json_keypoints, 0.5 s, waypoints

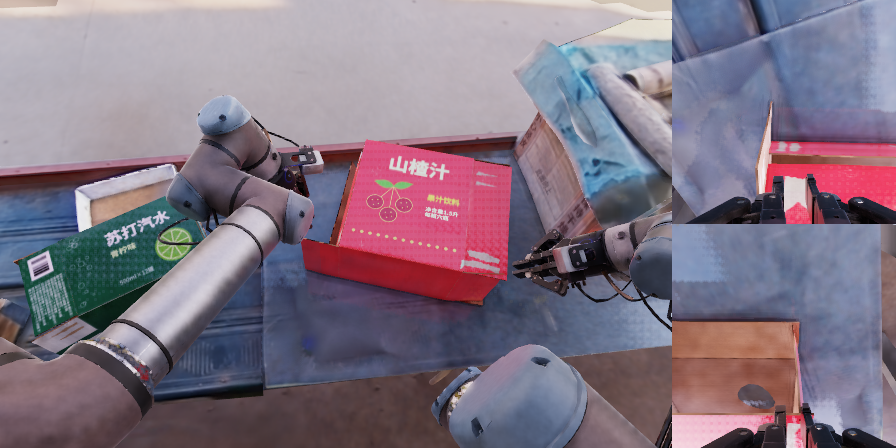R 369 -372 192, 18 58 -79, -95 30 1, 14. L 517 49 197, -13 -39 -91, 96 -29 -1, 20. Camera 60 25 995, 48 -4 -87, -8 -100 0
{"right": {"points": [348.0, -442.2, 286.9, 385.4, -377.4, 191.5, 352.8, -367.2, 191.7]}, "left": {"points": [532.8, 95.7, 306.9, 536.6, 43.1, 197.2, 498.3, 54.8, 197.7]}}

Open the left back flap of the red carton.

{"right": {"points": [380.0, -425.0, 314.0, 412.8, -365.3, 214.3, 386.4, -357.0, 214.3]}, "left": {"points": [570.1, 102.1, 291.5, 561.7, 38.0, 189.4, 534.5, 47.9, 189.5]}}
